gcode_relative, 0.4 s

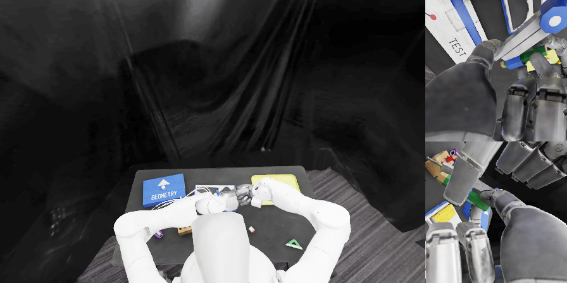R 445 -55 206, -37 92 -14, -45 -4 89, 9, tips -40 -87 194, -40 -102 194, -22 -77 99, -3 -78 93, 16 -85 82. L 413 -52 199, 44 6 -90, 37 -92 12, 37, tips -51 70 198, -51 116 198, -28 75 100, -8 77 94, 9 86 86. Camera -46 25 1231, 66 -2 -75, -7 -100 -3

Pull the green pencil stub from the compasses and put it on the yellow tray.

T1 G91 G1 X7.6 Y2.1 Z3.7 A0.0 B0.0 C0.0 S0.0
T2 G91 G1 X-0.1 Y0.1 Z0.5 A0.0 B0.0 C0.0 S0.0
